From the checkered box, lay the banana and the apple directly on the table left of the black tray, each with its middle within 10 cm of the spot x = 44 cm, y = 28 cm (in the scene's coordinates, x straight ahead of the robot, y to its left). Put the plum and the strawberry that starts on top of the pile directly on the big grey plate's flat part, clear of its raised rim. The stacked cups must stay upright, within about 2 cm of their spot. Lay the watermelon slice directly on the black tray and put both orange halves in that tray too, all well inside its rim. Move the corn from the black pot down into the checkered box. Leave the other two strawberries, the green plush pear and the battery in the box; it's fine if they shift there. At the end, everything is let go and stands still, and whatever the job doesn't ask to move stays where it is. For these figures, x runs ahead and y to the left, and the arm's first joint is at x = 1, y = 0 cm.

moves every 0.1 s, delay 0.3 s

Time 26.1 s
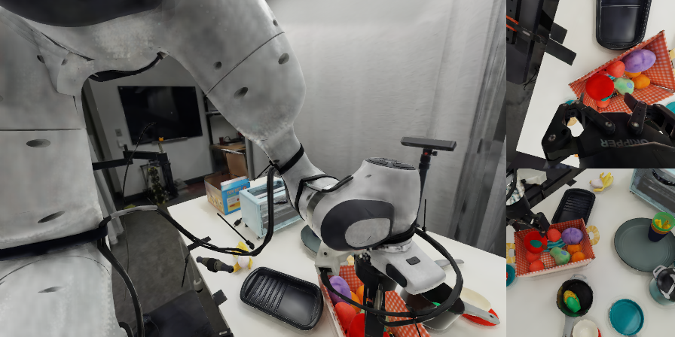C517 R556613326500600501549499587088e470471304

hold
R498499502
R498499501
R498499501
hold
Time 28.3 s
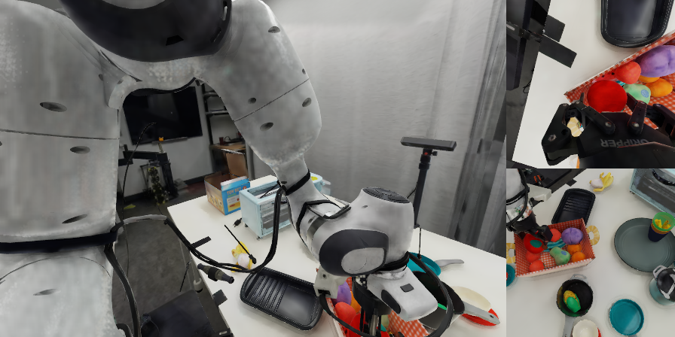C517 R555628325498600498549503587088e479477311

R504507501502499498500
R505505500502499498500
R505504500502499498500
R505503501502499497500
R505503501502499497500
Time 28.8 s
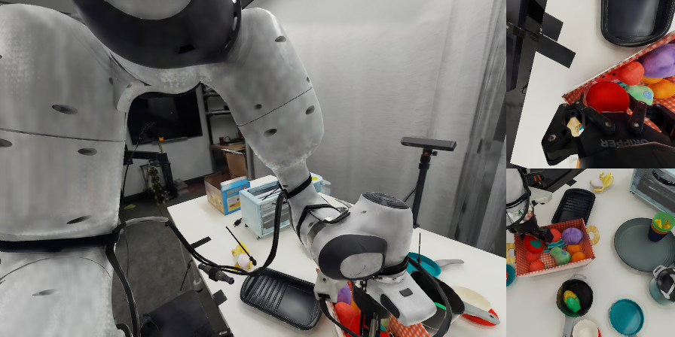C517 R555630325498600498549503587088e481478312

R503503500
R501503500
R499501500500499500460
R499500500500499500460
R499499500500500500460
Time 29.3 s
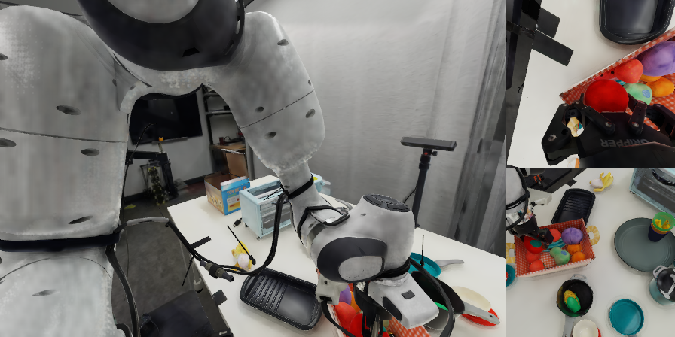C517 R556631325500600500549500587088e482478312

R499499500500500500460
R499499500500500500460
R499499500500500500460
R498499500500500500460
hold
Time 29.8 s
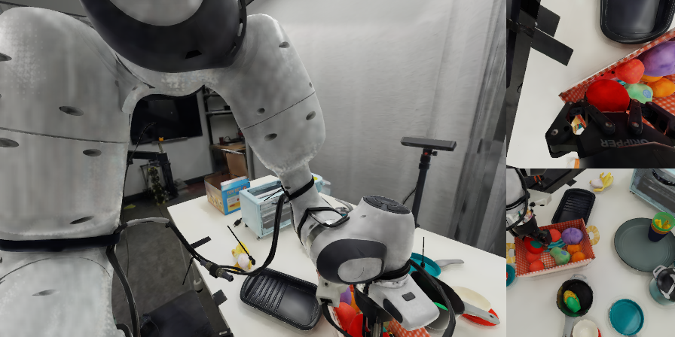C517 R556631325500600500548500587073e482479312

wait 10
R500484500
R500469500
R496451507500499500490
R490437513500498501490
R482443523499498501490
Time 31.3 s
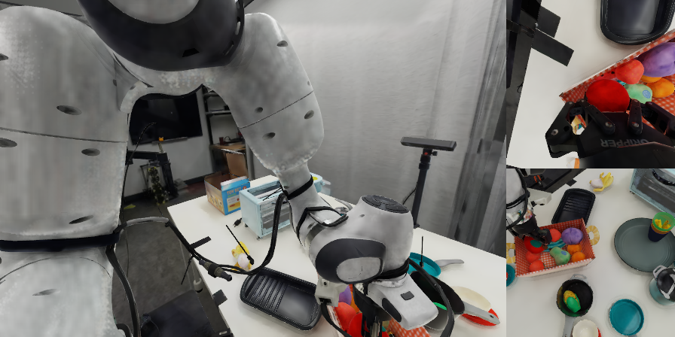C517 R556630325501600500548500588073e480478311

R476455529499498501490
R472469532499498501490
R478484521
R479493522497499501490
R480499524497500501490
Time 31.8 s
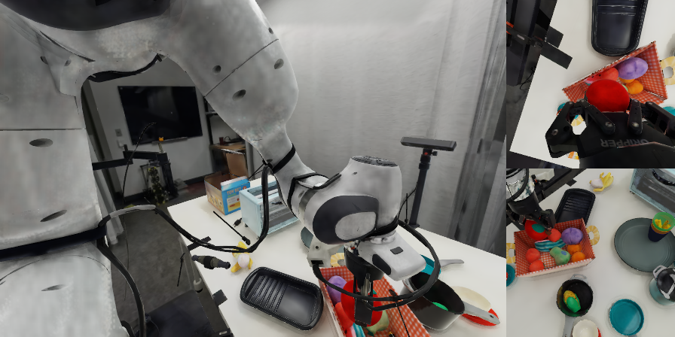C517 R553613334501600502545497589073e468471305

R478501531497500501490
R484500524497500501490
R484501526497500500490
R484503527497500500490
R482506532497500500490
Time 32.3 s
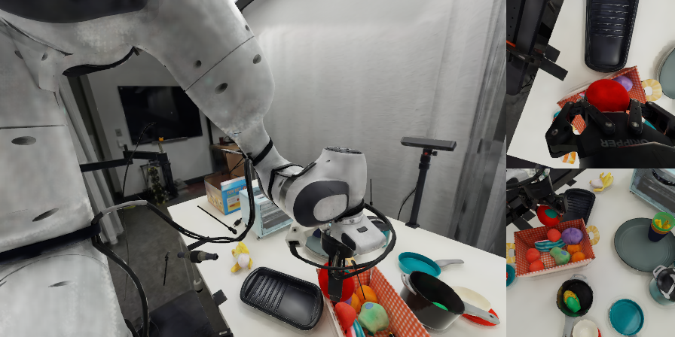C517 R543611347500600503542498591073e463469305

R487505524497500499490
R487508526497500499490
R488512528497500499490
R486515534497500499490
R492514527497501499490
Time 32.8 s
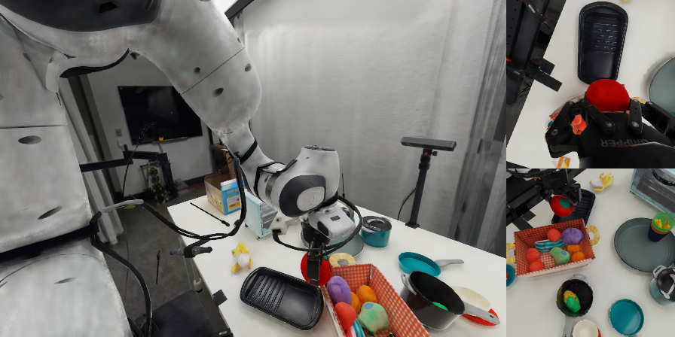C517 R535611358499600502540498591073e462469308

R492516530497500498490
R492516533
R490517539
R495515531
R494516533498500499490
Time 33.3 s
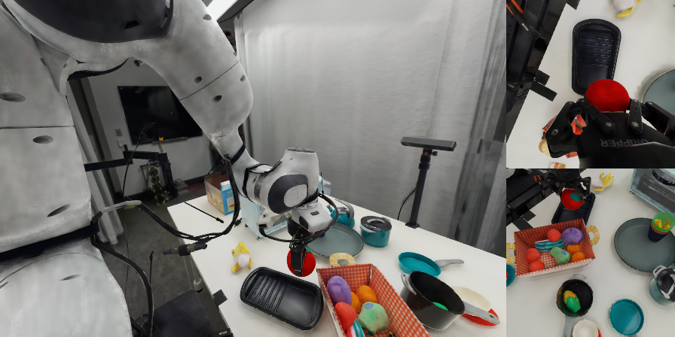C517 R528614367499600502539499592073e462470311

R494517535
R491518541498500499490
R494516534
R493517536
R492518538498500499490
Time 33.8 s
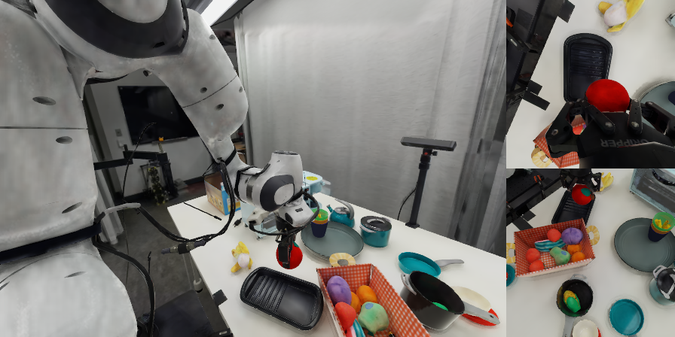C517 R521617378499600502538499593073e463472316

R489519543
R493517535
R492518536498500499490
R492519538
R489520543498499498490
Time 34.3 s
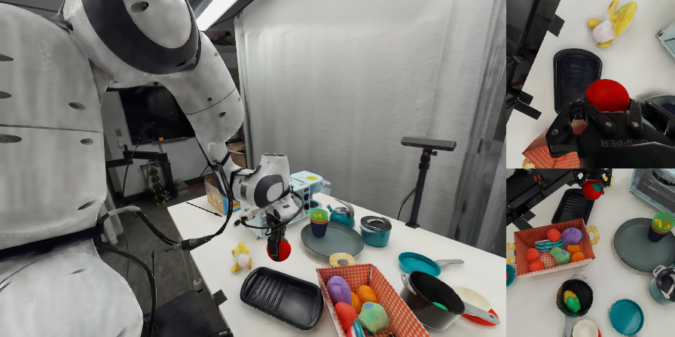C517 R513621392499600502536499593073e464475324

R493517535
R492520537
R491523538
R490525541499500499490
R493523534
